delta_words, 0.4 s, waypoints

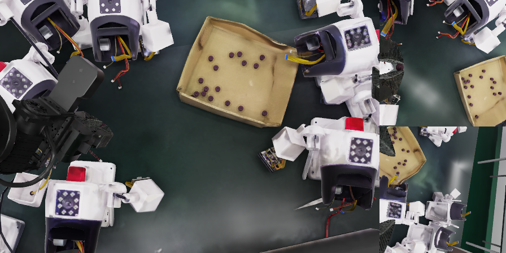R 334 640 267, -35 58 74, 90 -1 44, 95. L -168 760 165, 23 94 26, 79 -2 -62, 11. Camera 996, 0 98 22, 100 0 0

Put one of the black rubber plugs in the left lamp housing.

L left 48 up 20 near 32 tipnear 1 cw 1 tipleft 1 close 5
